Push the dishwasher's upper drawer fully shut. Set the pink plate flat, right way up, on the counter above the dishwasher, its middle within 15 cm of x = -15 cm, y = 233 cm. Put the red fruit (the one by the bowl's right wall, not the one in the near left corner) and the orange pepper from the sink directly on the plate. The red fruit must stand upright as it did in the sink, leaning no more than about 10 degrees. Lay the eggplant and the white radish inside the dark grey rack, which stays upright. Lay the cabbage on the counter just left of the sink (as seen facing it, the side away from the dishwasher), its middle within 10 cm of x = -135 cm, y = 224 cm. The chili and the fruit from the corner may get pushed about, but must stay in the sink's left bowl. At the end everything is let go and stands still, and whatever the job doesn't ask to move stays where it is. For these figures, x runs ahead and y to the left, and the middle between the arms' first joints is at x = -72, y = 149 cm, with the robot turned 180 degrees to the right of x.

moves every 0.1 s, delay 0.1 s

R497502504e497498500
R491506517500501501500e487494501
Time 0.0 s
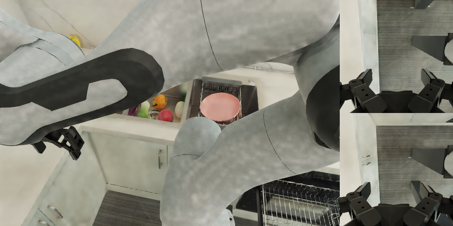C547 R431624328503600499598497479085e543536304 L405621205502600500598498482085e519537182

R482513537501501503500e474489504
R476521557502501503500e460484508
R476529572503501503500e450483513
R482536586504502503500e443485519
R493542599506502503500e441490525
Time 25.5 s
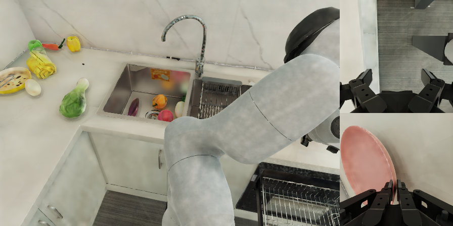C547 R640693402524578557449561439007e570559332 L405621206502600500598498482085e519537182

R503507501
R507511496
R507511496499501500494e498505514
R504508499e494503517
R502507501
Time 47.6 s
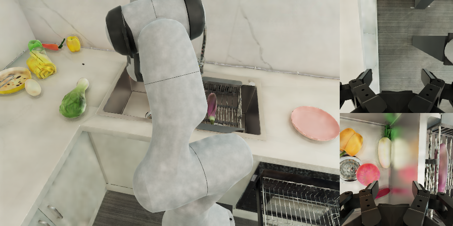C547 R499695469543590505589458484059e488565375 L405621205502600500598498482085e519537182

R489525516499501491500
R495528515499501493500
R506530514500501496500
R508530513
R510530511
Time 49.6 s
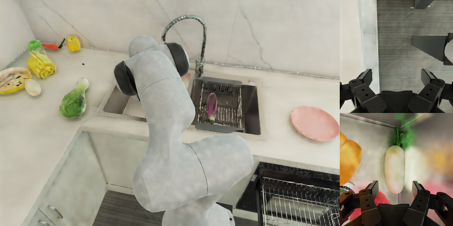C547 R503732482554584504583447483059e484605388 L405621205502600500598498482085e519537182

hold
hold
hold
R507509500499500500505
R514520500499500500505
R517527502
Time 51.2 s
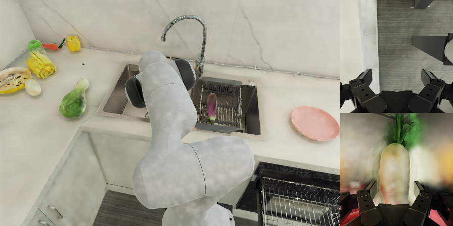C547 R512747483554584503583447484064e490619390 L405621205502600500598498482085e519537182

R506507501
R505505500
R505503500
R504502500
R504502500
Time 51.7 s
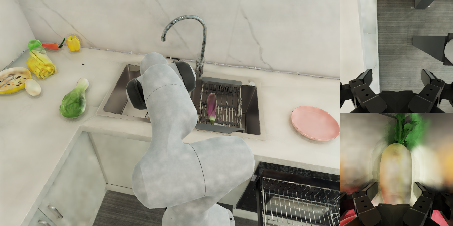C547 R513749483554584503583447484064e490621390 L405621205502600500598498482085e519537182

R504502500
R504502500
R503501500
R503501500
R503501500
R503501500
R503501500
R503501500
R503501500
R503501500500499500460
R503501500500499500460
R503501500501500500460
R501501499500500500460
R501502499500500500460
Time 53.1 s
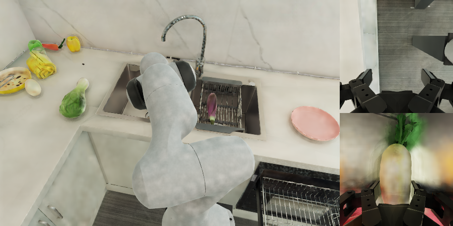C547 R513748483554584503583447484050e490620390 L405621205502600500598498482085e519537182

R500502498500500500460e501500500
R495487496500500500460
R489473494
R481452491
R475442491
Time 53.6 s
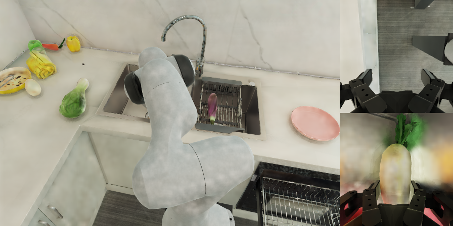C547 R510738482554584504583447484050e488610389 L405621205502600500598498482085e519537182

R476443488
R478446489
R480446490
R480444489
R493443488
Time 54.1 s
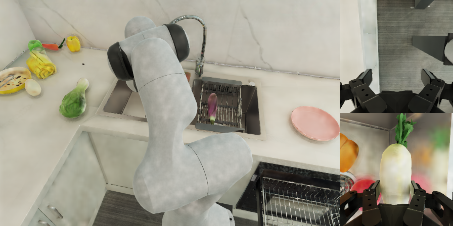C547 R500712478554584503583447484050e483586384 L405621205502600500598498482085e519537182

R505444487
R519452488
R522460489
R511481493
R500495497
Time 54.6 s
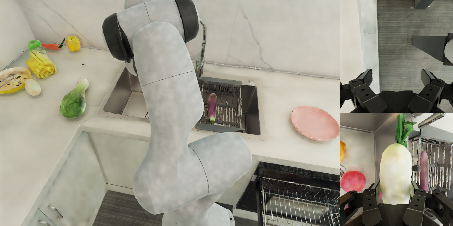C547 R507688473554584503583447483050e486567376 L405621205502600500598498482085e519537182

R493502499
R495499500
R497496502
R497497501
R497499499
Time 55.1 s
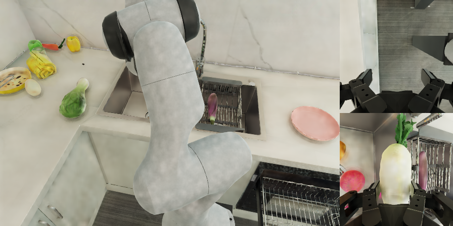C547 R506688473554584503583447484050e486566375 L405621205502600500598498482085e519537182

R498499499
hold
hold
hold
hold
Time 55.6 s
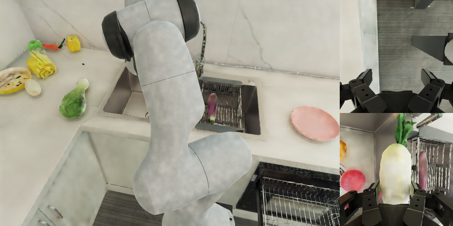C547 R506687473554584503583447484050e488564374 L405621205502600500598498482085e519537182

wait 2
R511501495501500502490
R522501489501500504490
R532501484501499506490
R531500485501499507490
R528501486501499506490
R528502485501499506490
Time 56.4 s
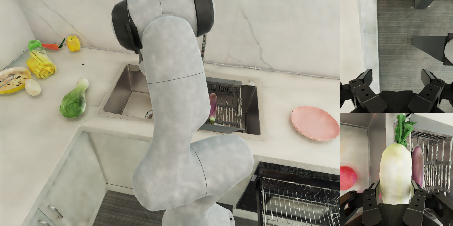C547 R520688466546589505588455483050e495558372 L405621205502600500598498482085e519537182

R528502485501499506490
R529501485501499507490
R529500486501499507490
R528501485501499507490
R527502485501499506490
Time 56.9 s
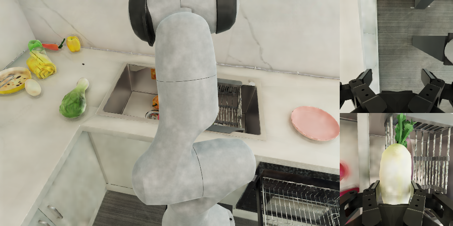C547 R534688458537593507592465483050e504553369 L405621205502600500598498482085e519537182

R527502485501499506490
R527501486501499507490
R528501486501500507490
R528504487501500507490
R527508487501499506490
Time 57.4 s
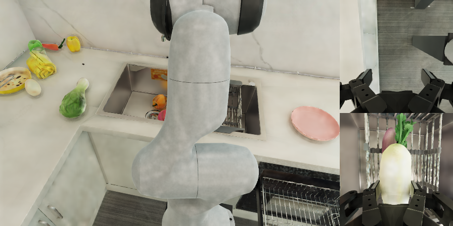C547 R549689450527596509595475483050e515550366 L405621205502600500598498482085e519537182

R524514489501499506490
R523519491501499505490
R518526495501499504490
R516529498
R508518501
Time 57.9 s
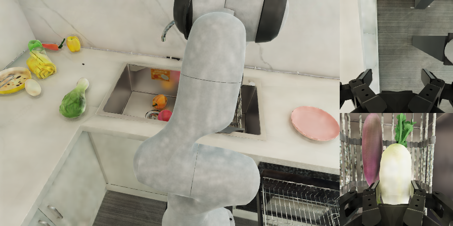C547 R562700444518598510597483484050e526554368 L405621205502600500598498482085e519537182

R504516502
R504515502
R506521501
R506515502
R504508502
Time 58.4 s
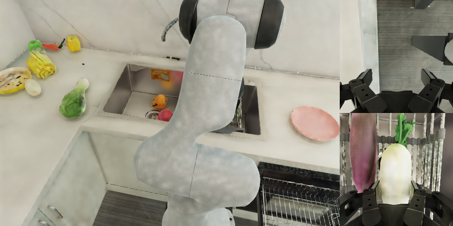C547 R564708444518598510597484484050e528560373 L405621205502600500598498482085e519537182

R503507501
R503510500
R504511501
R504508502
R504506501
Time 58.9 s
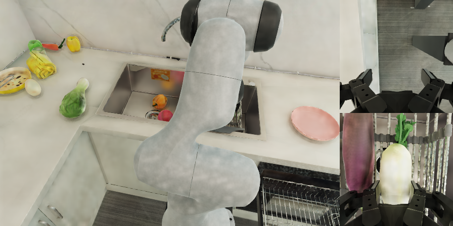C547 R565713444518598510597484484050e529564375 L405621205502600500598498482085e519537182

R503507501
R503507501
R502504501
R502502500
R502502500
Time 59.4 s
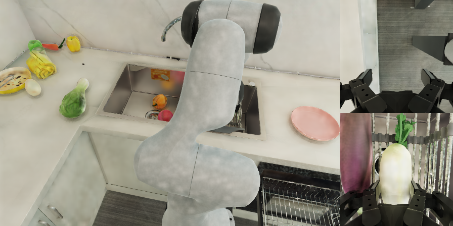C547 R566714445518598511597484484050e530565376 L405621205502600500598498482085e519537182

R502502500
R502502500
R501502499
R501502499
R501502499
R500502499
R500502499
R500502499
R500502499
R500502499
R500502499500500501514
R500501499500500501512
R500501499500500501512
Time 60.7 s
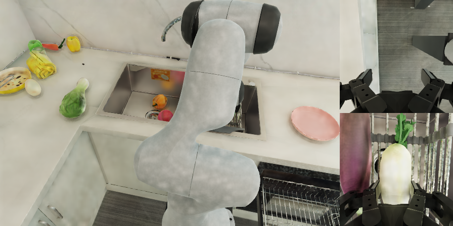C547 R566715444518598511597484484055e530565376 L405621205502600500598498482085e519537182

R499500500500500500506
R496482500
R494468497
R488453495500501501500
R482450496500502501500
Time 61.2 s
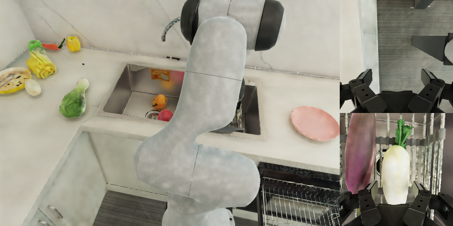C547 R564707445518598512597484484061e529560373 L405621205502600500598498482085e519537182

R476464502500503503500
R474478507500504503500
R472493513500505504500
R472497515501506504500
R472498518501506504500
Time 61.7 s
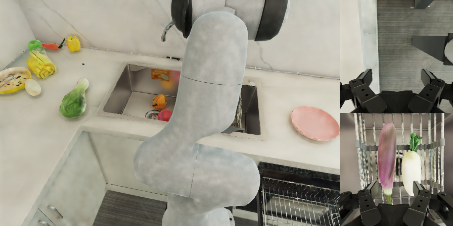C547 R550693450513598512597490476061e523551365 L405621205502600500598498482085e519537182

R473500517501505504500
R472501517500505504500
R472500517501505504500
R472499518501506504500
R472500517501506504500
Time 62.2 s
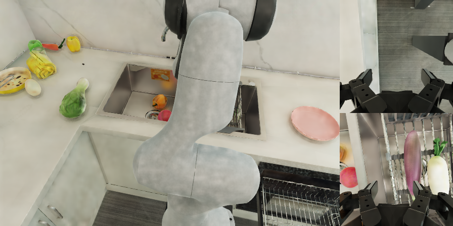C547 R536693459508599513594497467061e520553368 L405621205502600500598498482085e519537182

R472501517500505504500
R472500518501505504500
R472500518501505504500
R472500517501506503500
R472500517500506504500
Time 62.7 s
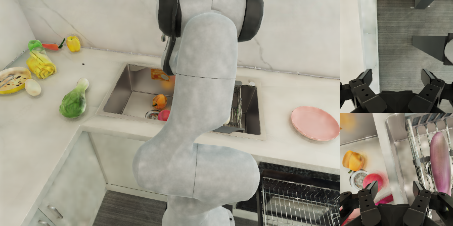C547 R519693469502599515590505457061e516557372 L405621205502600500598498482085e519537182

R472500518501505504500
R473499518501505504500
R473500518501505503500
R471501518500505504500
R472501518501506504500
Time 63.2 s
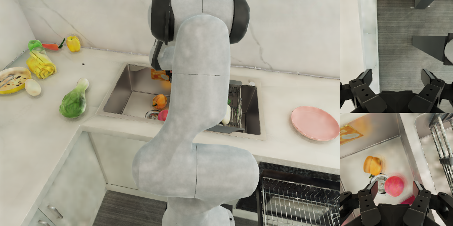C547 R505693478497598517585512449061e511561376 L405621205502600500598498482085e519537182

R474505518501506504500
R473508517501505503500
R475514517501504503500
R478518517501504503500
R483524515501504503500
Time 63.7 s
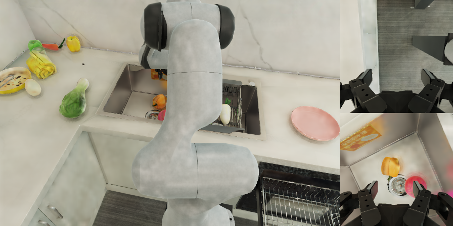C547 R490699488492598520579519441061e506571382 L405621205502600500598498482085e519537182

R486527513500503502500
R491530510
R494530509
R498517506
R499515504
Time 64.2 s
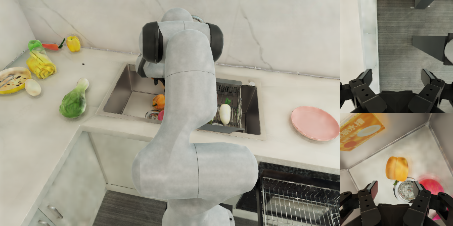C547 R485714492491598520577520439061e504584388 L405621206502600500598498482085e519537182

R500514503
R500520503
R501513503
R500507503
R500505502
